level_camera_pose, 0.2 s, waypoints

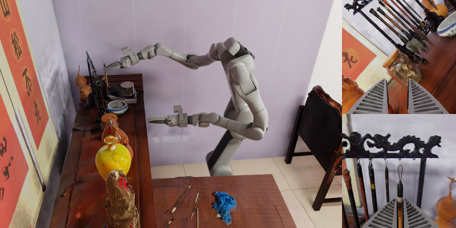R -451 920 1895, -92 26 -29, -30 0 95, 8. L -131 1104 1541, -99 8 9, 12 76 64, 36. Camera 1486, 0 56 83, 100 0 0
R387730724408526471470500595008 L467776635401508509512576564036

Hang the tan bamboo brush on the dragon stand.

R386729723408525471470501595000 L467776635401509508512576564036
